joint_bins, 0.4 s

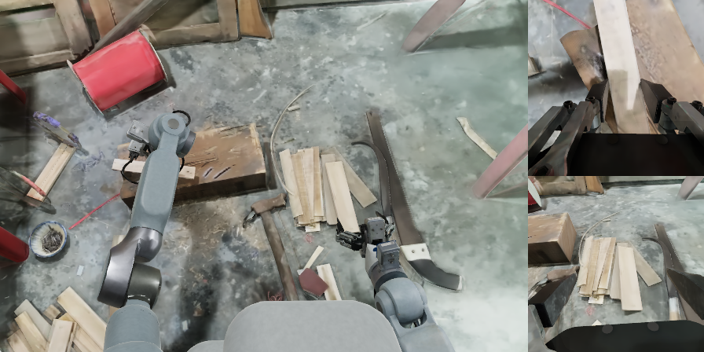R joints -91 65 22 116 22 -26 8, 422 -209 246, 81 14 -57, 17 -99 0, 101. L joints 24 -76 -10 -50 -91 10 -80, 598 346 155, 11 33 -94, 95 -32 -1, 37. Camera 51 42 1441, 37 -1 -93, -1 -100 1

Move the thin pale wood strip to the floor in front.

128 128 128 128 128 128 128 255 195 149 136 37 122 148 123 0
